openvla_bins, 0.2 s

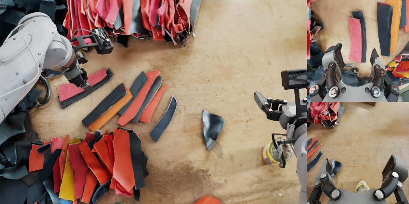R 297 -28 860, -10 -63 77, 99 -11 5, 121. L -193 -71 1014, 17 23 96, 46 84 -28, 61. Camera 1025, 0 -27 -96

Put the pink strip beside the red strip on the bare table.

128 128 128 128 128 128 255 125 125 130 128 128 128 131
